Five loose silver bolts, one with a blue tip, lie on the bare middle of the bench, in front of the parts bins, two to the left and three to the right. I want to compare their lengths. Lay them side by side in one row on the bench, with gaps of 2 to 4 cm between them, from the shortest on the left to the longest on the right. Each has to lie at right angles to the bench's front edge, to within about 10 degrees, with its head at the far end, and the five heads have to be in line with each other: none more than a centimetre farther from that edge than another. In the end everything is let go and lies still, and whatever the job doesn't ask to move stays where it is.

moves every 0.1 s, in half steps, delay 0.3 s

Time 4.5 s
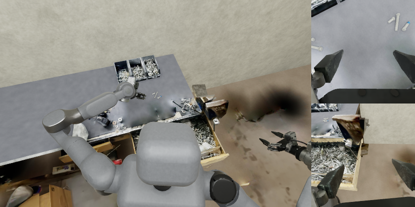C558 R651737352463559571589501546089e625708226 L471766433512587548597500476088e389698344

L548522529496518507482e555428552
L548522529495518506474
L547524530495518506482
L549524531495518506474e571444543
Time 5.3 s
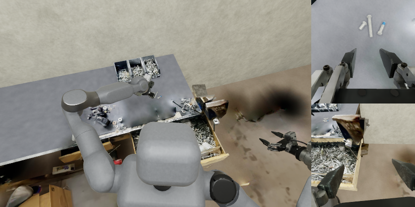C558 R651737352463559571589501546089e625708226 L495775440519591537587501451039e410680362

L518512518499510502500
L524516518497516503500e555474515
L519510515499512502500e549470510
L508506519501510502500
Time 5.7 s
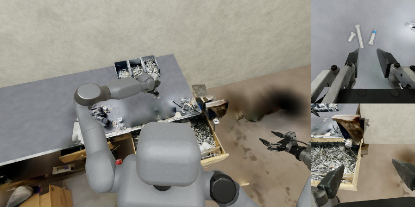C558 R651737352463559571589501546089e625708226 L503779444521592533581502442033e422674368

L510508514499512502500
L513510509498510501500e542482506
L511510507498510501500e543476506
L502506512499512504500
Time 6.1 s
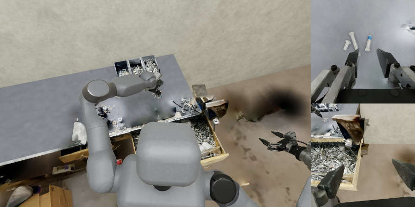C558 R651737352463559571589501546089e625708226 L507781446523593530576502435033e430671370

L503504511499510502500
L502504508498508501500
L503508503498510501500e528490502
L506510505498512501500e532488503
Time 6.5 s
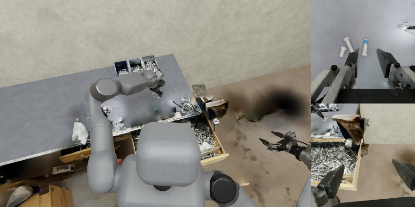C558 R651737352463559571589501546089e625708226 L511783447525593525569501427033e438668371

L502508508501512502500
L497502509500506500500
hold
hold
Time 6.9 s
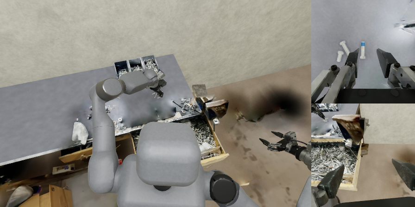C558 R651737352463559571589501546089e625708226 L512785447527594521562500422033e443667371

hold
hold
L493520498500500500488
L487536498500502500488
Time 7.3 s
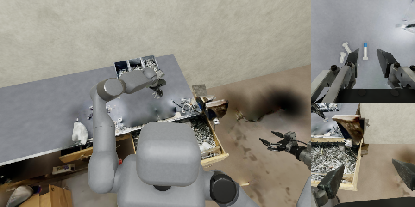C558 R651737352463559571589501546089e625708226 L512785448527594521561500421033e444668372

L487544498501500502491
L492538500
L498522501500500500488
L501510502500500500489
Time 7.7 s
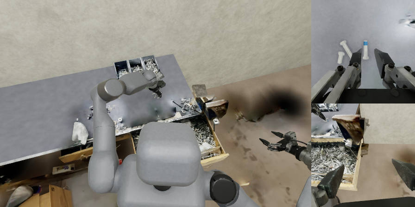C558 R651737352463559571589501546089e625708226 L511789448527594521560500420023e444670372

L501502504500500500483
L502502501500500500488
L500500500500500500494
L500500500500500500494
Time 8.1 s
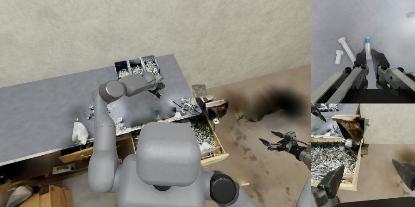C558 R651737352463559571589501546089e625708226 L510794448527594521561500421010e444673373

L500500500500500500494
L500492500
L500484500
L500464500
L498450501
L501464502
L502486501
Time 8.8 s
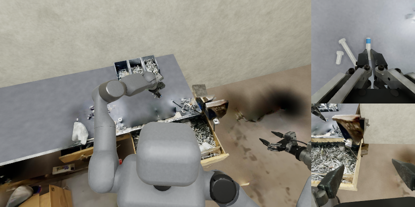C558 R651737352463559571589501546089e625708226 L510792448527594521561500420007e444672372

hold
hold
hold
L492494488501514504494
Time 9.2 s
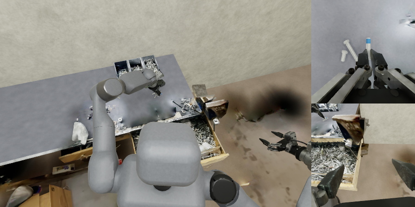C558 R651737352463559571589501546089e625708226 L510786448527594521560501420007e443668372

L484486480500530508494
L477486478501536510494
L475490480503536510494
L476496474501536510494
L476496474501536510494
L478496475500536508494
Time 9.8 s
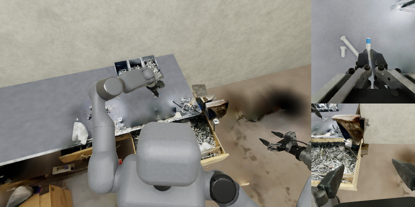C558 R651737352463559571589501546089e625708226 L507784444525595516542504409007e444664371

L476498474500536508494e482498497
L476498474500536506494e474504497
L483498472497534503494
L481500472497536505494
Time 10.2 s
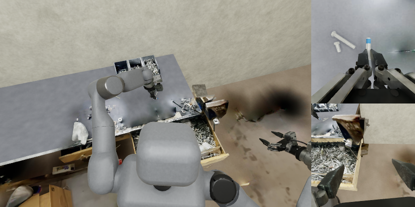C558 R651737352463559571589501546089e625708226 L501784438522597510515506401007e444660369

L476500476500536506494
L476500476499536504494e470508498
L477500473497538503494e464516498
L485502471496536499494
